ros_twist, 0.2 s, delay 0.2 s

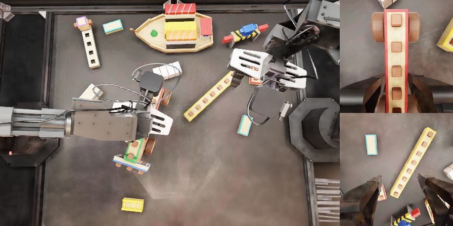R 86 -172 202, -25 9 -97, 33 95 0, 54. L 40 77 90, 22 -10 -97, -33 -94 3, 31. Camera -29 15 697, 13 0 -99, -1 -100 0

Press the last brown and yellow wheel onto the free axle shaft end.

right_twist: {linear: {x: 0.000, y: 0.000, z: 0.000}, angular: {x: 0.00, y: 0.00, z: 0.00}}
right_gripper: {position: 0.053}
left_twist: {linear: {x: 0.003, y: 0.003, z: -0.002}, angular: {x: 0.00, y: 0.00, z: 0.00}}
left_gripper: {position: 0.000}
